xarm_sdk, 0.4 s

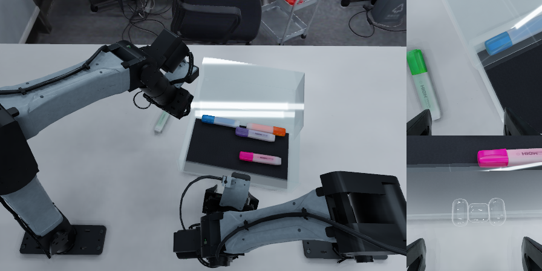R 115 -70 45, 77 -15 -62, -19 -98 0, 79. L 324 74 129, 26 -25 -93, -57 -82 6, 59. Camera -80 3 712, 48 0 -88, 1 -100 1
right.set_servo_cartesian([114.9, -69.9, 45.1, 179.6, -51.6, -10.7])
right.set_gripper_position(681)
left.set_servo_cartesian([324.4, 74.3, 129.3, 176.3, -20.9, -33.3])
left.set_gripper_position(510)

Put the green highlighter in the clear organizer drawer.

right.set_servo_cartesian([115.0, -71.6, 44.2, 179.1, -51.7, -10.3])
right.set_gripper_position(692)
left.set_servo_cartesian([366.4, 133.5, 73.1, 180.2, -19.0, -20.3])
left.set_gripper_position(521)
